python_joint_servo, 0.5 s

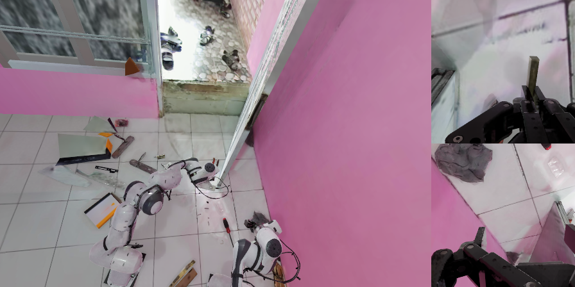R joints -5 -64 -5 -162 -1 127 -11, 349 -358 397, 48 0 -88, -1 100 -1, 87. L joints 0 44 -32 -94 38 136 -58, 648 -10 88, 17 1 -99, -10 99 -1, 8. Camera 2 2 1565, 56 0 -83, 24 -96 17
right.servo_j([-0.094, -1.109, -0.090, -2.823, -0.018, 2.223, -0.199])
right.gripper.move(0.087)
left.servo_j([0.005, 0.759, -0.562, -1.642, 0.665, 2.377, -1.006])
left.gripper.move(0.008)

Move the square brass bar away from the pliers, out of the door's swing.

left.servo_j([-0.076, 0.687, -0.508, -1.801, 0.691, 2.452, -1.319])
left.gripper.move(0.000)
